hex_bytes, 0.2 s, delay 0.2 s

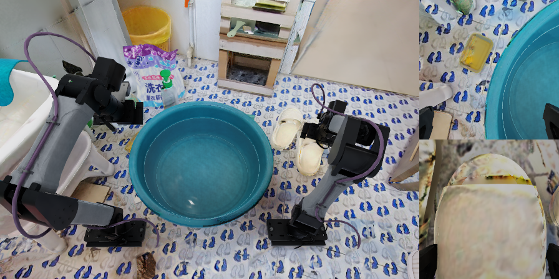R 466 796 569, 15 90 41, 93 1 -36, 90. L -261 557 469, -2 90 44, 100 1 3, 90. Camera 855, 1 82 57, 100 -1 0

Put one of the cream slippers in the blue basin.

800800800800800800000800800800800800800000
